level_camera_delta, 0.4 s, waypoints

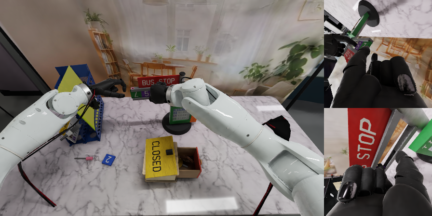R -6 432 509, 9 77 63, 97 8 -24, 54, tips 4 -103 205, 11 -173 203, -3 -121 122, 12 -123 89, 27 -118 103. L -178 434 503, 90 44 4, -6 3 100, 19, tips -9 125 214, -17 150 198, -22 118 121, -8 119 114, 8 117 107. Camera 704, 0 73 68, 100 0 0

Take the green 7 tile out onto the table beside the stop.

R500500500500500500503t501500500i500501500 L548509505500500500503t500500500i500499500m500500500
